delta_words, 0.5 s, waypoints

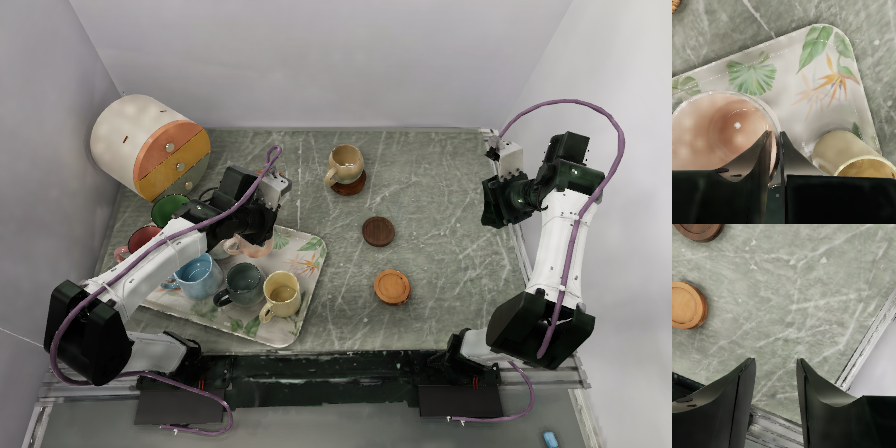R 363 711 460, -27 82 50, 89 1 47, 32. L -128 803 459, 40 77 50, 80 -3 -60, 5. Camera 958, 3 86 51, 100 -4 0

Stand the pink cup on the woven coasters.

R left 1 down 1 tipaway 0 close 1 L right 4 up 98 away 57 tipaway 7 ccw 1 tipright 4 close 5
